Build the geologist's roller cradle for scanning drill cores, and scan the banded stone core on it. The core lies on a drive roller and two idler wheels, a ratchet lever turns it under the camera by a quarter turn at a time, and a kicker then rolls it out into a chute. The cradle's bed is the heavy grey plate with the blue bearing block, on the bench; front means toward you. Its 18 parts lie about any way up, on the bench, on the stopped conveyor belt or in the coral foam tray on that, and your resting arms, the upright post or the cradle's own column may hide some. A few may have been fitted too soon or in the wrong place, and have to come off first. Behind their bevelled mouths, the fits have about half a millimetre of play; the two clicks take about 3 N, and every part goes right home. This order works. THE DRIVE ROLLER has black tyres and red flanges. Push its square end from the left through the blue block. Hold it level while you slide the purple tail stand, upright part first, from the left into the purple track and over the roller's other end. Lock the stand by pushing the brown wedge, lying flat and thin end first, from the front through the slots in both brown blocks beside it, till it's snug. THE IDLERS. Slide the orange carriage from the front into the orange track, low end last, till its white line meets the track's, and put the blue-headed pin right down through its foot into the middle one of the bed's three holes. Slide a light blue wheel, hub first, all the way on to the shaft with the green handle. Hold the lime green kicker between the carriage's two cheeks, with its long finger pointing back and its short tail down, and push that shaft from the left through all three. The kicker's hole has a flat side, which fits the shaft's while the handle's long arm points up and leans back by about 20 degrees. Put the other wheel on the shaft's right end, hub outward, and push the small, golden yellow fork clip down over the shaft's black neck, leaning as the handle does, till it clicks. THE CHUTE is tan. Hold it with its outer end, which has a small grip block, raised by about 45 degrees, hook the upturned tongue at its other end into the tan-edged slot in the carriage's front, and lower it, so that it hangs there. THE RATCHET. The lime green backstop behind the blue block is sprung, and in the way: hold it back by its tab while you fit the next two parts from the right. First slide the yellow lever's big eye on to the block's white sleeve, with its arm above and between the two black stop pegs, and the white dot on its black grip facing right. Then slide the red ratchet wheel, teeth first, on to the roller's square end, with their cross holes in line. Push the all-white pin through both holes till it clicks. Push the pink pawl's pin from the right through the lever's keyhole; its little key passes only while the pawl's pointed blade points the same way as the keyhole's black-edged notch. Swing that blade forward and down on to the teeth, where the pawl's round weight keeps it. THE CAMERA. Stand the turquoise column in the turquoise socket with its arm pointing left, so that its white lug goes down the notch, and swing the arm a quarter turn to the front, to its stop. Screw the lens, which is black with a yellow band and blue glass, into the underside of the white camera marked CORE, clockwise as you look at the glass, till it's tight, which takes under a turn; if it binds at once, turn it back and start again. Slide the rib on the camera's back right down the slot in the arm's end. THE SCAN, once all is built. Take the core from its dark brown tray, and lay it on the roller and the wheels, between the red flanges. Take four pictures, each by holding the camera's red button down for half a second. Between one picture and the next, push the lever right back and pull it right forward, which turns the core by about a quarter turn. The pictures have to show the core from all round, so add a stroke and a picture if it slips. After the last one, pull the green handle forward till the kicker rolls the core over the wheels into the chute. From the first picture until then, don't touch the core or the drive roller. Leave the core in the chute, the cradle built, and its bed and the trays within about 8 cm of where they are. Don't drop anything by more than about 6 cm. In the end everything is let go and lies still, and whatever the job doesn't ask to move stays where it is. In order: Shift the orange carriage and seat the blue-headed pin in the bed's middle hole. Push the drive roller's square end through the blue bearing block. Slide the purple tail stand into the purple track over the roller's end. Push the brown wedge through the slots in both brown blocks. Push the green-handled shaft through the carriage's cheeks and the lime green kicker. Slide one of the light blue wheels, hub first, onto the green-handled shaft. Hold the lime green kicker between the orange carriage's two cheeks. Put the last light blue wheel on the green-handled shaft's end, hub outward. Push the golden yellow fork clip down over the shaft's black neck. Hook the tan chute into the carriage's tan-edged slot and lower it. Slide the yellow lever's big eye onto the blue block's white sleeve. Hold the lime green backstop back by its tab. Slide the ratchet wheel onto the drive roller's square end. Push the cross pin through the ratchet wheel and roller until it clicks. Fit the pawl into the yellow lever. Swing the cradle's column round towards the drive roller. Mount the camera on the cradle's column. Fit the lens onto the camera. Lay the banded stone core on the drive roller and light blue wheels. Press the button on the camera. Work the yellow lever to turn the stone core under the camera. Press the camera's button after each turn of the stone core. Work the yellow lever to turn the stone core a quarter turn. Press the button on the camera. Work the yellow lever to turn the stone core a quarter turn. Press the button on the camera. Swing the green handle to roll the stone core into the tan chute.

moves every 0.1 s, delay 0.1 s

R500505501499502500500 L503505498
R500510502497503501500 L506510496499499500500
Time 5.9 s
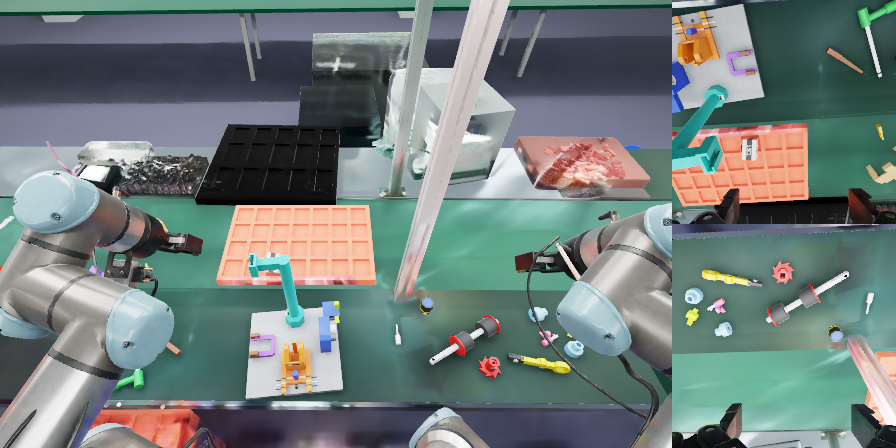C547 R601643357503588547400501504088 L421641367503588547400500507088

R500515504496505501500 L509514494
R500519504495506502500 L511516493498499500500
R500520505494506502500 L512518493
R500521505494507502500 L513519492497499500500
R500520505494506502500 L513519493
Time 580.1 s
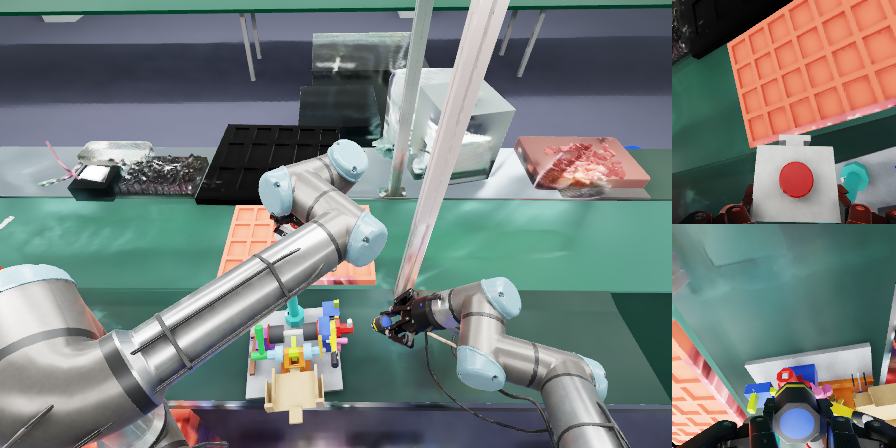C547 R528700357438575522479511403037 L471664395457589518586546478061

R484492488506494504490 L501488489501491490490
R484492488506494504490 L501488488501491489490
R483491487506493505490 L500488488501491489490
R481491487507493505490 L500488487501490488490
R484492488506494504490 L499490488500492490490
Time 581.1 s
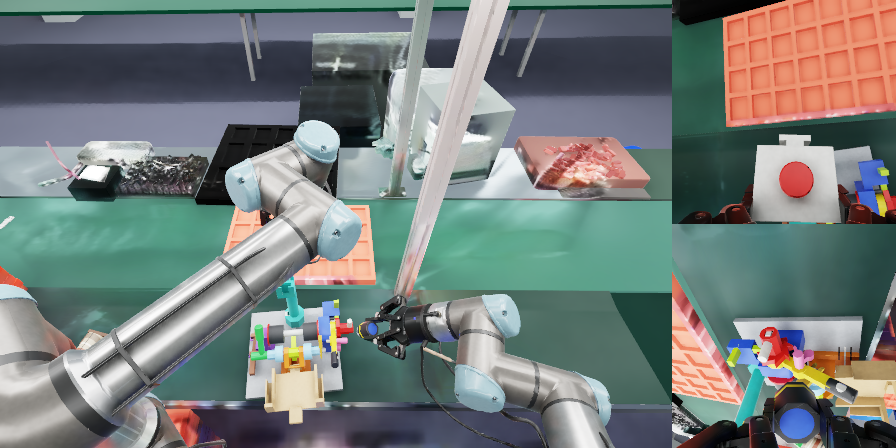C547 R518694349428565523490524403037 L471658388476596512597525496061

R484492488507494504490 L497493488499492490490
R483492488507494504490 L496494488499492490490
R482492487507494504490 L496494487499491489490
R481491487508494505490 L495494486498490488490
R484493489507495504490 L496495488498492490490
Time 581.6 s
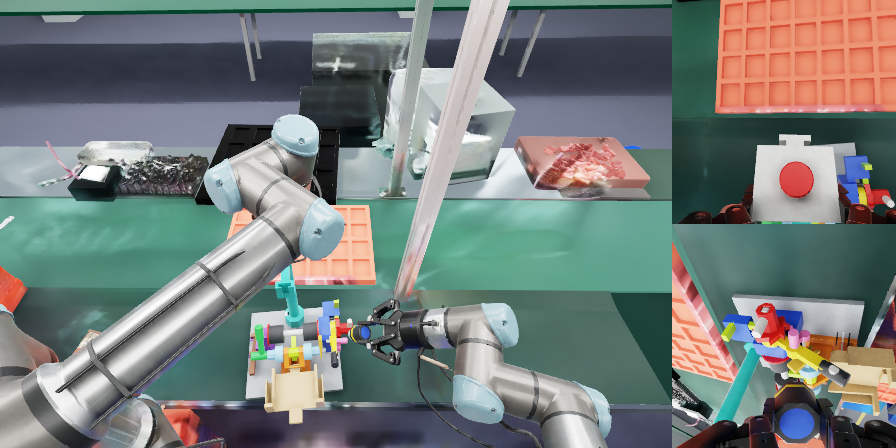C547 R513692346424561524495530405037 L470657385484598510599516504061

R484493489507495504490 L495495488498492490490
R484493489507495504490 L495496488498492490490
R483492488508495504490 L494496487497491489490
R481491487508495505490 L493496486497490488490
R484493489507496504490 L494497488498492490490
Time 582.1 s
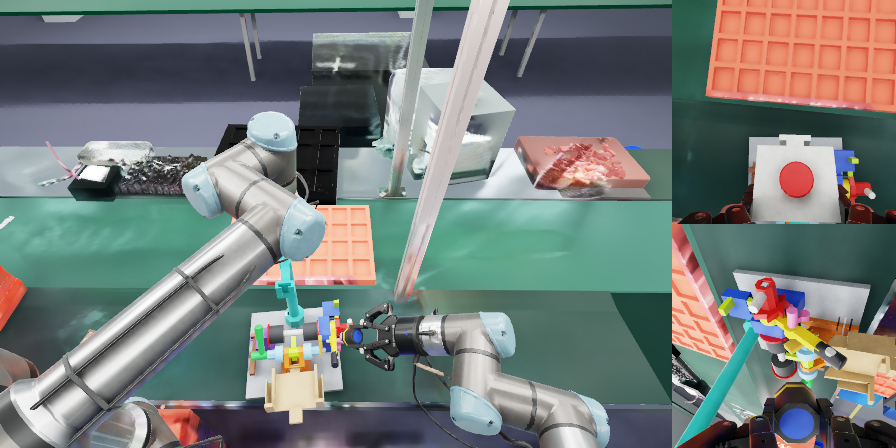C547 R508689342420555524498538408037 L468656381495600506599504513061

R484492489507495504490 L494497487497492490490
R484492489508495504490 L494498487497492490490
R483492488508495504490 L493498486496491489490
R481491488509495505490 L493498485496490488490
R485493490507496504490 L494498488497492490490
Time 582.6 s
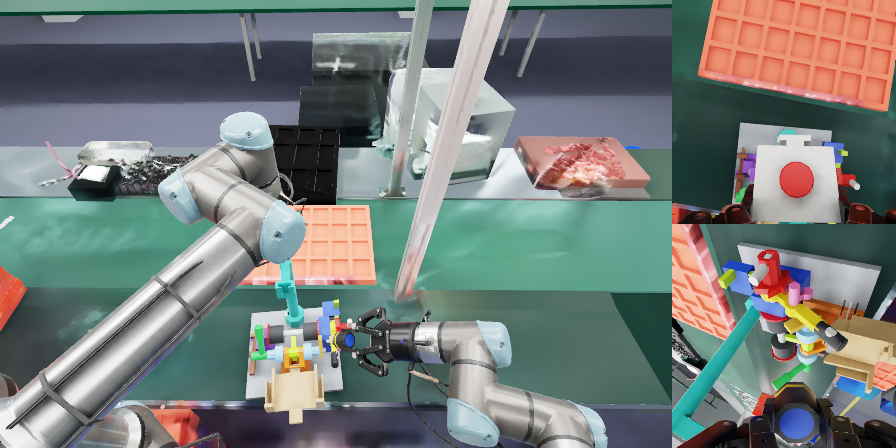C547 R503686339416549524501546411037 L467656377506600503597494522061

R484493490508496504490 L494498487496492490490
R484493489508496504490 L493498487496492490490
R482492488509495504490 L493498485495491489490
R481491488510495505490 L492499484495491489490
R485493490507496504490 L494499487496493491490
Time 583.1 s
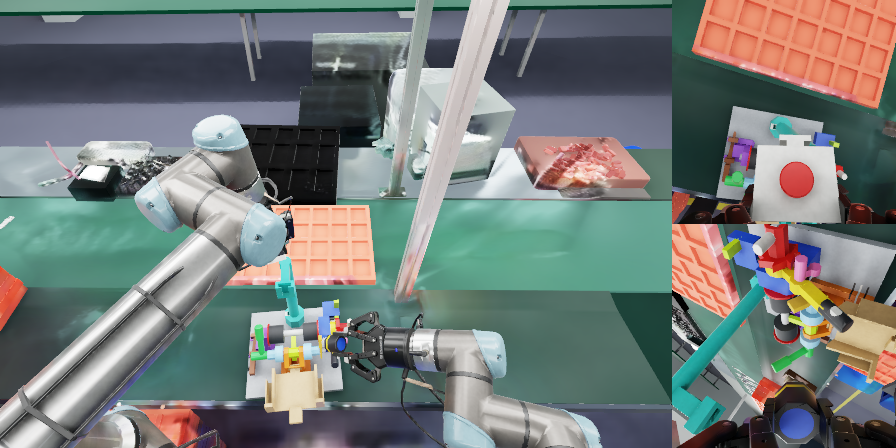C547 R498683336413543525502553416037 L465655373516599500594484531061

R485493490508496504490 L493499487495492491490
R484493490508497504490 L493499486495492490490
R482492489509496504490 L492500484494491489490
R481492489509496505490 L492500483494491489490
R480492488510496505490 L491500482493491489490
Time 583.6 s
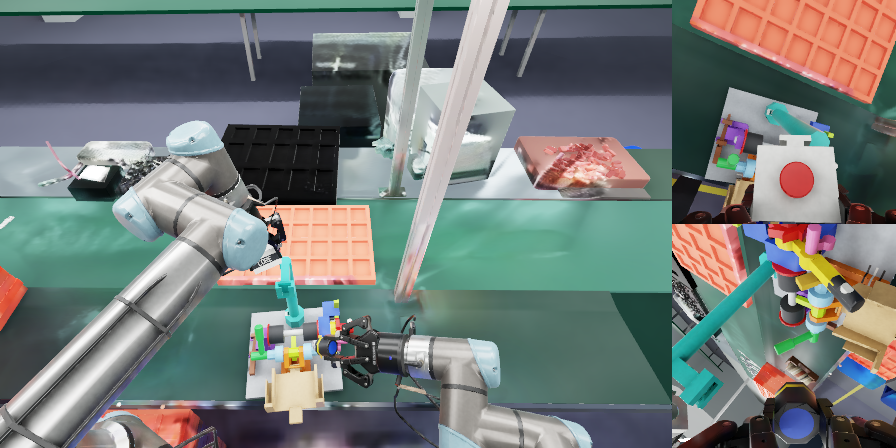C547 R494681333411537525503560420037 L463656369526597497589478539061

R480492488510496505490 L491501481492490489490
R480492488511496505490 L490501481492490488490
R480492488510497505490 L490501481492490489490
R480492488511497505490 L490501481491491489490
R480492488511497506490 L490502480491491489490
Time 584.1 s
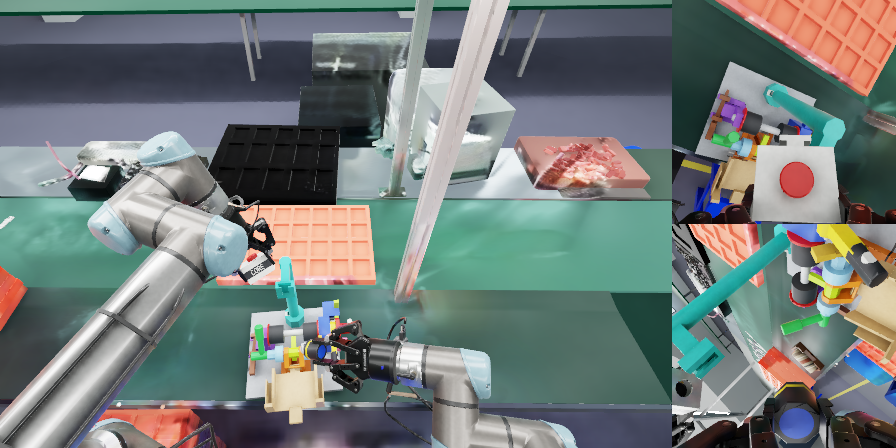C547 R488678329408529525502570428037 L460656363538592492581470550061

R479492488511497506490 L490503479490491488490
R481493489510497505490 L490503480491491489490
R481493489510497505490 L490503479491491489490
R481494489510497505490 L490504479490492490490
R481494489511497505490 L489504479490492490490
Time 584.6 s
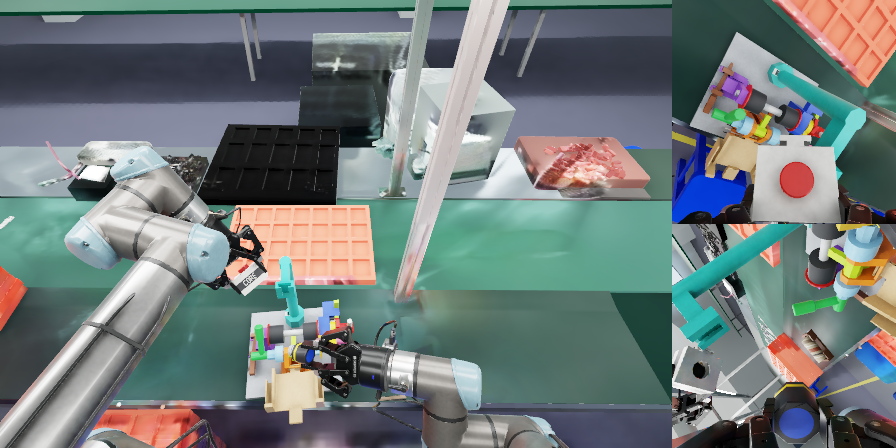C547 R483675327406521525500577436037 L457658358549587488573467560061

R481494490511497505490 L489504479490492490490
R485495492508498504490 L492503483492494492490
R486495493508498504490 L492504483492494492490
R486495493508499504490 L492504483492494492490
R485495493509499504490 L491505481491494492490
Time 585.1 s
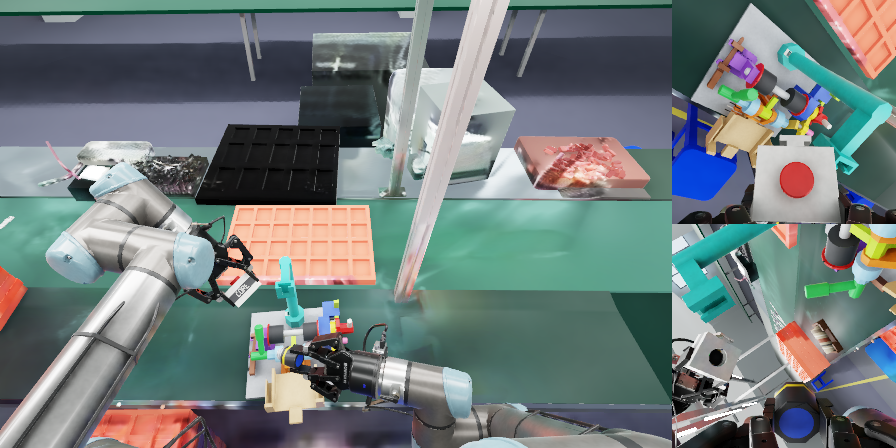C547 R478674324404514525497582444037 L454659352558580485565466568061

R484494492509499504490 L490506480490494492490
R485495493508499504490 L491505482491494493490
R485495493508499504490 L491505482491495493490
R486495494508499504490 L491505483491495493490
R486495494508499504490 L492505483491495493490
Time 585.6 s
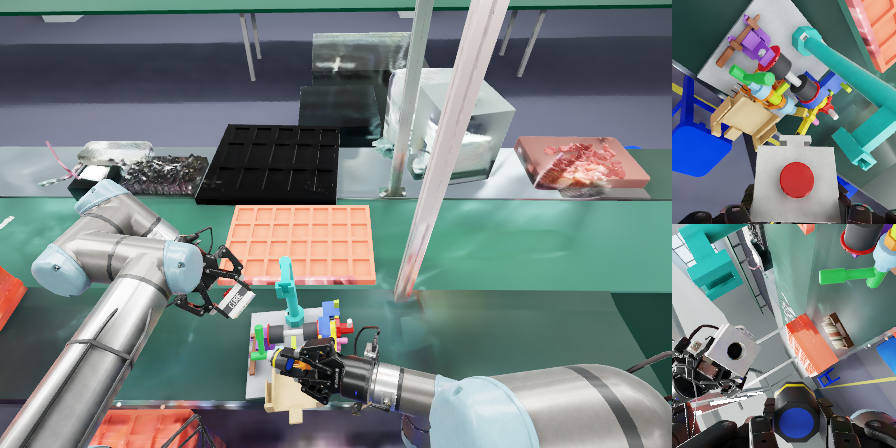C547 R473672322403507525494587452037 L451661346565573481558468575061

R487496494507499503490 L492505484492495494490
R488496494507500503490 L493504485492496494490
R489497495506500503490 L493504486493496495490
R491497496505500503490 L494503488494497495490
R492497497504500502490 L495503489495497496490
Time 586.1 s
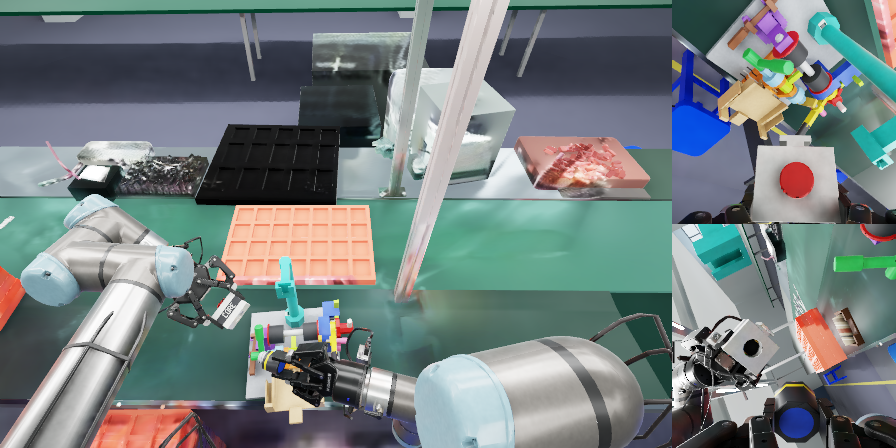C547 R470670320403502525491590458037 L449663342570568478553470579061

R492498497504500502490 L495503490495497496490
R493498498503500501490 L496502491495498497490
R493499498503500501490 L496502491495498497490
R494499498503500501490 L496502492496498497490
R494499498 L497502493496498497490
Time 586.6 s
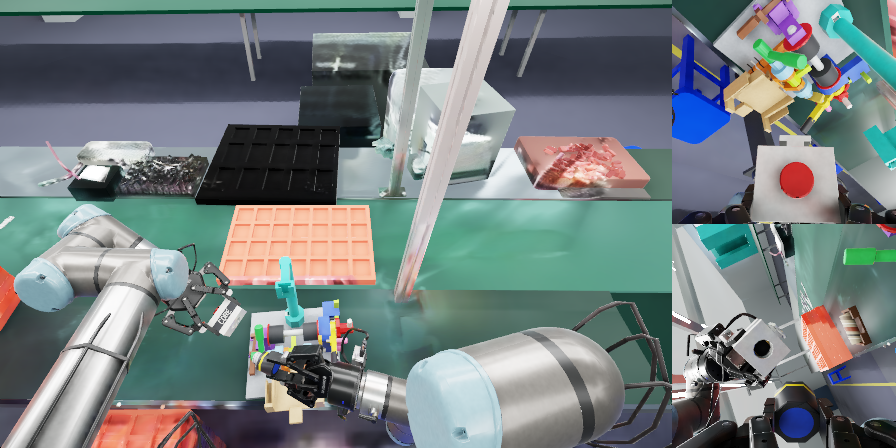C547 R468669320403499525489592462037 L448664339573564477550473582061

R495499498502500501490 L497502493497498497490
R495499498 L498501494497499498490
R496499499502500501490 L498501495497499498490
R496500499 L498501495497499498490
R496500499 L498501496497499498490
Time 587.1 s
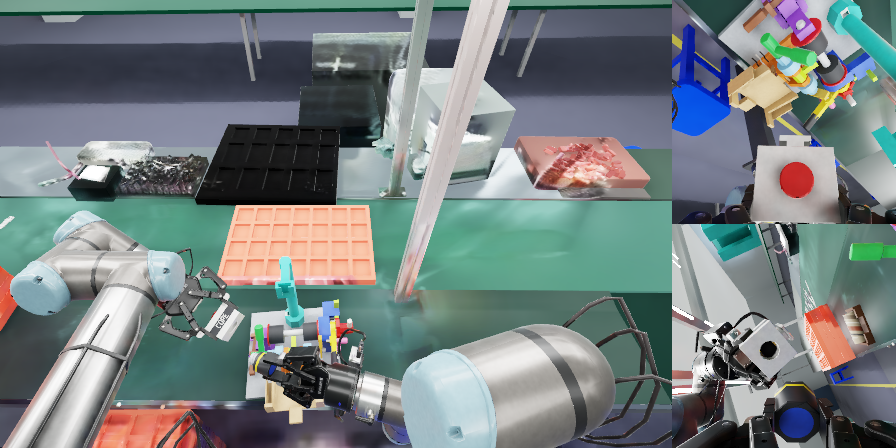C547 R467669319403498525488592464037 L447664337575561476548474584061

R496500499 L498501496498499498490
R497500499501499501490 L498501496
R497500499 L499501496498499499490
R497500499 L499501496
R497500499501500501490 L499500496498499499490
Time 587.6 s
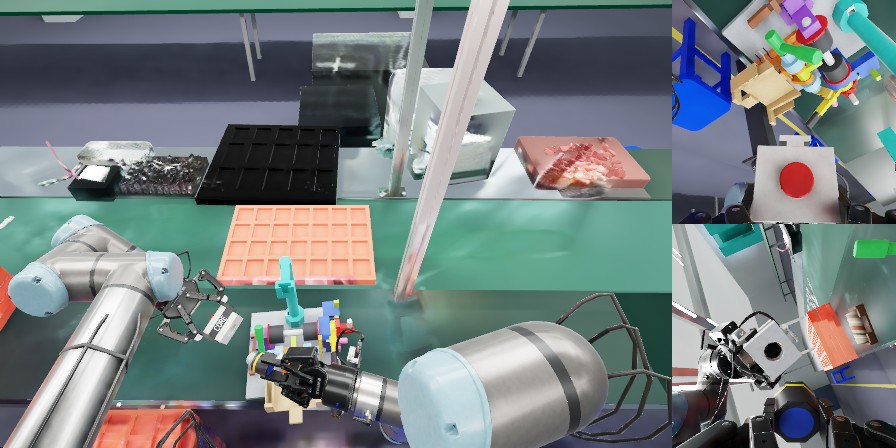C547 R466669319403497524488593464037 L446665336576560476547475585061

R497500499 L499500496498499499490
R497500499 L498500496498499498490
R497500499501500500490 L498500496498499498490
R497500499 L498500496
R498500499 L499500497
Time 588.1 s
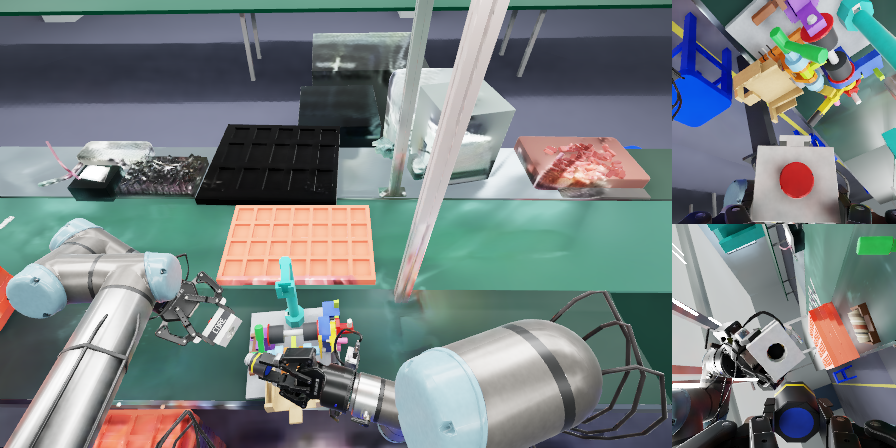C547 R465668319403496524487593465037 L446665335577558475546476585061

hold
hold
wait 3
R498500500501500501490 L499500498498499499490
R496499501 L498501496497499498490
R495499501 L497502494496499498490
